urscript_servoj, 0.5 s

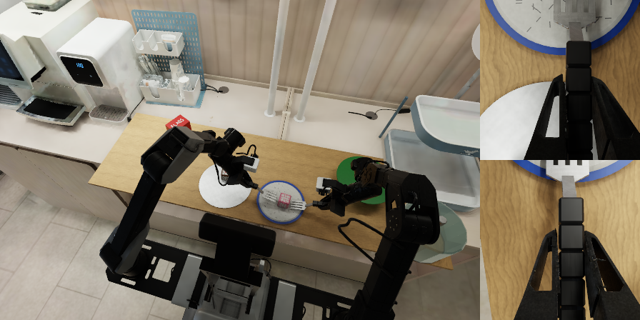R joints 5 127 -75 39 27 -84, 342 -219 107, 1 48 -88, 100 -3 -1, 16. L joints -27 135 -87 26 -37 59, 349 46 123, -3 -60 -80, -100 5 0, 16. Camera -95 -41 904, 56 15 -82, 26 -97 0
servoj([0.0897, 2.2177, -1.3172, 0.6838, 0.4775, -1.4596]) # right
rq_move(210) # right
servoj([-0.4752, 2.3584, -1.5235, 0.4616, -0.6414, 1.0368]) # left
rq_move(211) # left

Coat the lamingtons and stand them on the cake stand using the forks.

servoj([0.1085, 2.2117, -1.2832, 0.6488, 0.4764, -1.4368]) # right
rq_move(255) # right
servoj([-0.5162, 2.3866, -1.6136, 0.5010, -0.6388, 1.0021]) # left
rq_move(255) # left
